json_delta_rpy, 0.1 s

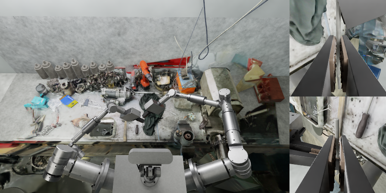R 459 26 179, -29 68 -68, 11 -68 -73, 3. L 421 42 169, -8 -74 -67, -10 -66 75, 3. Camera -159 18 1373, 56 0 -83, 0 -100 0

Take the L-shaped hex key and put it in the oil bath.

{"right": {"grip": 0.26}, "left": {"position": {"x": -0.2, "y": -0.1, "z": 1.0}, "rotation": {"roll": -0.1, "pitch": 0.1, "yaw": 0.1}, "grip": 0.00}}
